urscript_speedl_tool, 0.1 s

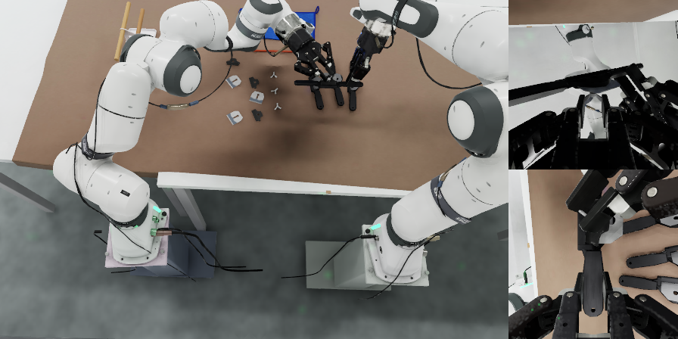R 305 958 679, -26 88 -39, 10 43 90, 24. L 231 943 691, 56 7 -83, 82 -20 54, 23. Camera 1114, 1 93 37, 100 -1 0

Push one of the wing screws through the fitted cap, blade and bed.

speedl(in_tool([0.000, 0.000, 0.000, 0.00, 0.00, 0.00]), a=5) # right
rq_move(254) # right
speedl(in_tool([0.004, -0.001, -0.001, 0.00, 0.00, 0.00]), a=5) # left
rq_move(255) # left
